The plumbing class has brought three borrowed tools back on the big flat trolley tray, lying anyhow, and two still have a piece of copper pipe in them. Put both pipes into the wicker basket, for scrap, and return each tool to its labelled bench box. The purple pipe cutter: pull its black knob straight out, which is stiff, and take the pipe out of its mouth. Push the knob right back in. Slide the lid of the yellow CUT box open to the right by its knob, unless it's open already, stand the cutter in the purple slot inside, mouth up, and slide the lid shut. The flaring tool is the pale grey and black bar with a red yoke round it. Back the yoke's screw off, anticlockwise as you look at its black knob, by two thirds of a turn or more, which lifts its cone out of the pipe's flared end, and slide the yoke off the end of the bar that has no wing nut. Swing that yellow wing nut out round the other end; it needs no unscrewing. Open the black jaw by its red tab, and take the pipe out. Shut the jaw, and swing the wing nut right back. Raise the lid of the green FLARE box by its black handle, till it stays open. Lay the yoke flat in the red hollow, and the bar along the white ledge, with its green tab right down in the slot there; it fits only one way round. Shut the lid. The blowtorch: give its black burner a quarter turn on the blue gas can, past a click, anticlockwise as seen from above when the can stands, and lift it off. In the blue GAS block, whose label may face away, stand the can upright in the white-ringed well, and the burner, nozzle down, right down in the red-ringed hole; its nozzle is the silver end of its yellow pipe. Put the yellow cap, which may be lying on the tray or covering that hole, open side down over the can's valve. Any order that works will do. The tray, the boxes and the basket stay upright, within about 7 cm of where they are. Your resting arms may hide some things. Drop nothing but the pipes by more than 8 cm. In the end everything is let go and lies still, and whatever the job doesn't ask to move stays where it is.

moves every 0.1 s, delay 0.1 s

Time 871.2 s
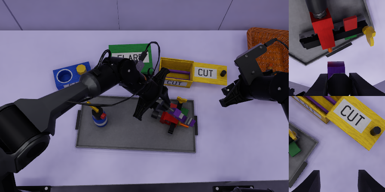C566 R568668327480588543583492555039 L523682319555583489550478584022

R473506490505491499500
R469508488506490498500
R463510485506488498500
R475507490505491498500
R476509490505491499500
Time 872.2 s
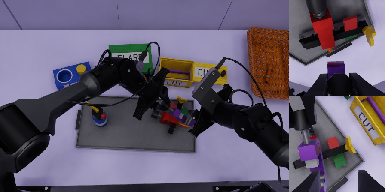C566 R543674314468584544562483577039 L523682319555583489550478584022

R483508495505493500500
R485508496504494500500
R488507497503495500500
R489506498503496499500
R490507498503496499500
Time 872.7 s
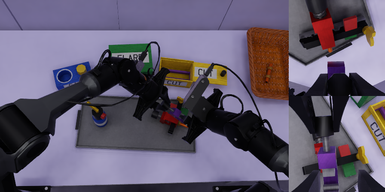C566 R538677312464582545555480581039 L523682319555583489550478584022

R491508498502496499500
R491509498502496499500
R492508499501497499500
R494506500
R496505501
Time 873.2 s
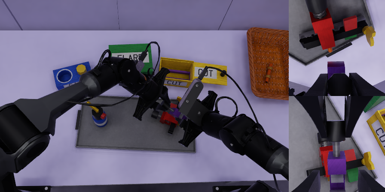C566 R535678310463581545552478583039 L523682319555583489550478584022

R497504501
R498504501
R498504501
R498504501
R498504501
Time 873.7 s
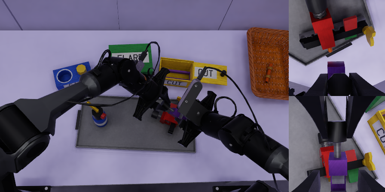C566 R534678311463581545552478583039 L523682319555583489550478584022

R499503500
hold
hold
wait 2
R497506503
R495510506
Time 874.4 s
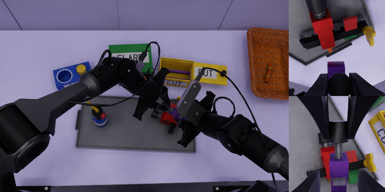C566 R534679311463581545551477583039 L523682319555583489550478584022

R495512507500499500500
R497507505
R497506505
R497506505
R497507505
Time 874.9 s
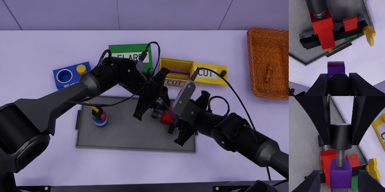C566 R532683313463582544549477584039 L523682319555583489550478584022

R498507505
R498506505
R498506505
R500503503
R501501502
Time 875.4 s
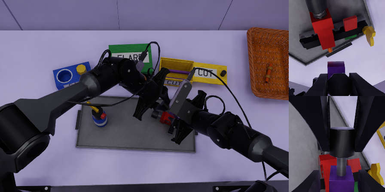C566 R531686314463582544549477584039 L523682319555583489550478584022

hold
hold
hold
hold
hold
hold
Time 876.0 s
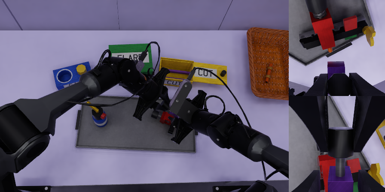C566 R531686314463582544549477584039 L523682319555583489550478584022

hold
hold
R500500500499499500460
R500500500499500500460
R499500500500500500476
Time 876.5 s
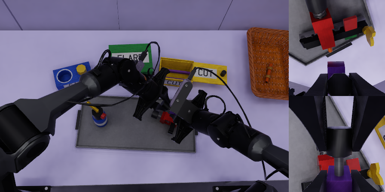C566 R531686315462582544550478584023 L523682319555583489550478584022

R499500500500500499478
R500500500500500500478
R500500500500500500478
hold
hold
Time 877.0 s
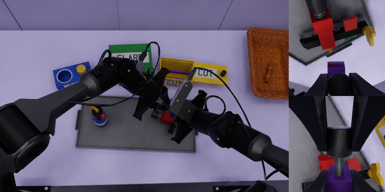C566 R531686314463582544550478584022 L523682319555583489550478584022

R494491505503499502490 L506504493498502500490
R489483510506499505490 L512508486497503500490
R487478513508499506490 L515510482497503500490
R484473517509499507490 L518512479496504500490
R485474517509499507490 L517511480496504500490
R486475516509500507490 L514510482496504500490
R487476515509500506490 L511509484497504500490
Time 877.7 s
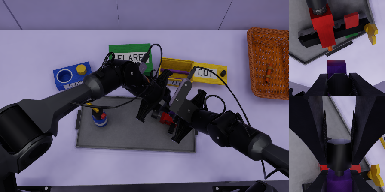C566 R530686315462582544550478584022 L525682318555583489550478584022

R487476515509500506490 L511508484497504500490
R490482511507500505490 L508507488498503500490
R493486509505500504490 L506506491498502500490
R495490507504500503490 L505504494
R497493505503500502490 L504503495499502500490
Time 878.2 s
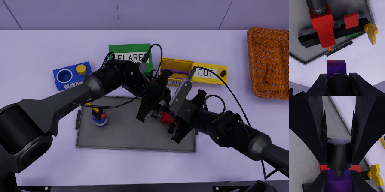C566 R530686315462582544550478584022 L525683318555583489550478584022

R498495504502500501490 L503503497
R499497503 L502502499500501500490
R500499501501500500490 L501501500
R501501500500500499490 L500501502
R503503499 L499500503501500500490
R502502499 L499500503
R502502499 L499500503
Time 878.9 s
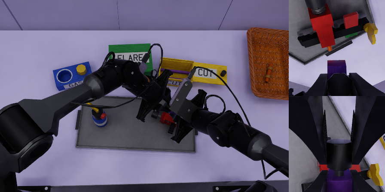C566 R531686315463582544550478584022 L525683318555583489550478584022

R502502499 L499500502
R502502499 L499500502
R502502499 L499500502
R501502499 L499500502
R501502499 L499500502
R501502499
R501502499
R501502499
R501502499
R501502499
R501501499
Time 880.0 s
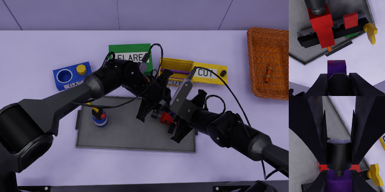C566 R531686315462581544550478583022 L525683318555583489550477583022

R501501499
R501501499 L499500501500500500515
L499500501500500500515
R501501498 L500500500500500500512
hold
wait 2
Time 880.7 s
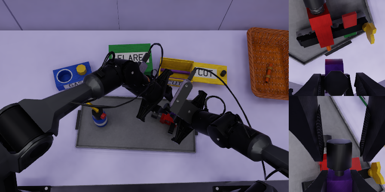C566 R531687314463582544550478584022 L525682318556582489550477583035

hold
L494494501
L489487502
L484479503
L481474504
L474473504500497501500
L467474504500493501500
L467479503500492501500
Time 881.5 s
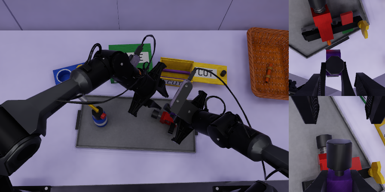C566 R531687314463582544550478584022 L518673319556582490549477584035

L463492500500491501500
L459502498500491502500
L456508497500491502500
L470506500501493500500
R498497508497497497490 L470505500501493500500
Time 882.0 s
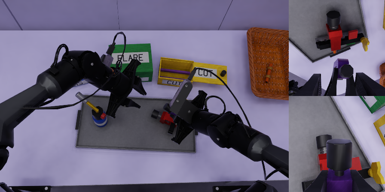C566 R531687314463582544550478584022 L502670319556583495539479590035

R497494515495495494490 L466505500501492499500
R496493519493493493490 L460507498501491499500
R498498512494496495490 L472505500501493499500
R499498518493495494490 L487503501501496500500
R499496527492494492490 L497500502
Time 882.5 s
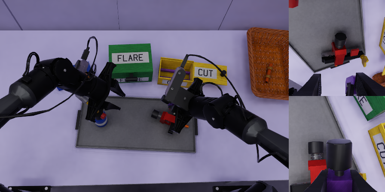C566 R529683321466586538541478588022 L489672318556583500530479593035

R499494532492493492490
R500495535492493492490
R501497536491494492490
R502499534491494493490
R504502534491494493490
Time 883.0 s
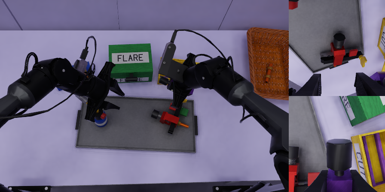C566 R528680336473592527530482593022 L489672318556583501530478593035

R506505536491493492490
R506507532492494493490
R509513530492493492490
R511518527492493492490
R511520524492494492490
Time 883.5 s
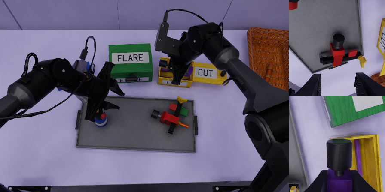C566 R529681352479596517520488597022 L489672318556583502529478593035

R510517517493495494490
R509517510495496495490
R508517504496497496490
R507517502496498497490
R506515501496499497490
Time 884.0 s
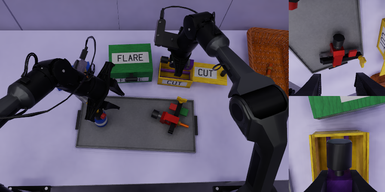C566 R532687359484598510513492599022 L489672318556583502529478593035

R506513501497499498490
R505512500497499498490
R505511500497499498490
R505511501498499498490
R505510500498499498490
